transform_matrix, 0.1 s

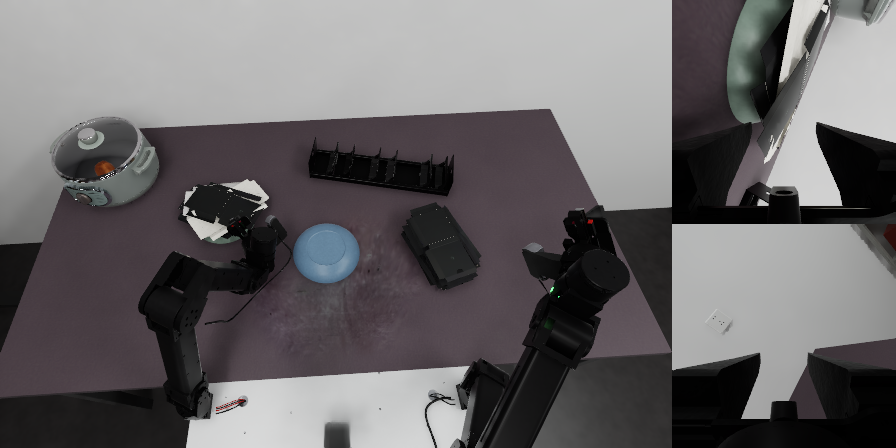R 229 -475 422, 80 -60 -5, -42 -50 -76, 44. L 452 245 69, 85 39 -36, 20 38 90, 59. Camera -97 -3 986, 51 -1 -86, -3 -100 -1
right matrix: -0.431 -0.421 0.798 0.229 -0.628 -0.495 -0.600 -0.475 0.648 -0.760 -0.051 0.422; gripper: 0.044
left matrix: -0.492 0.202 0.847 0.452 0.836 0.382 0.394 0.245 -0.244 0.902 -0.357 0.069; gripper: 0.059

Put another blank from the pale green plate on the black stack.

right matrix: -0.430 -0.422 0.798 0.229 -0.628 -0.495 -0.600 -0.476 0.649 -0.759 -0.052 0.422
left matrix: -0.476 0.209 0.854 0.453 0.851 0.356 0.387 0.240 -0.223 0.911 -0.348 0.070; gripper: 0.040
